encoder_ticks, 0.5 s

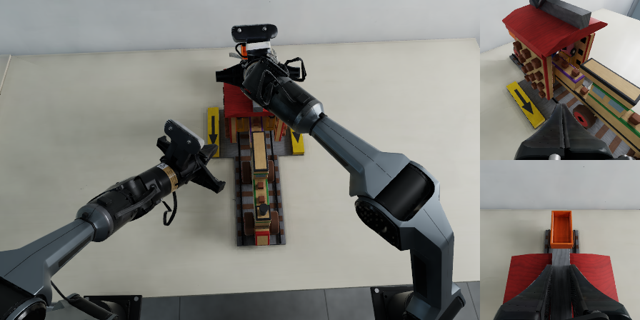R joints 41 123 -115 -32 55 51, 483 -12 216, 71 1 -71, 2 -100 0, 20. L joints -26 85 -34 46 -19 -39, 321 86 158, 65 -57 -51, -66 -75 0, 0. Camera -25 34 827, 43 -1 -90, -3 -100 0
2517,3451,742,1685,2679,2629,20,1756,3014,1662,2575,1831,1609,0

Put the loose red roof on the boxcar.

2515,3446,770,1674,2655,2649,0,1756,3014,1662,2575,1831,1609,0
